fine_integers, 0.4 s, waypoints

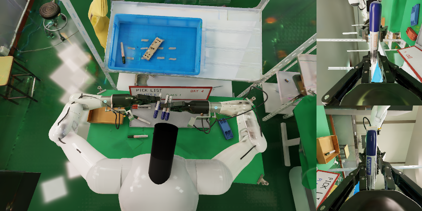R 331 -21 377, 0 100 0, 0 0 100, 29. L 372 6 379, 5 -100 0, 0 0 -100, 17. Camera 32 10 1247, 33 -1 -94, 1 -100 1
33149,-2083,37679,-34,22171,22246,2864,37204,601,37877,-518,21960,-21912,1674

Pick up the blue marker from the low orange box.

33123,-2060,37674,-31,22176,22259,2918,36816,-1576,37819,-577,21986,-21914,0
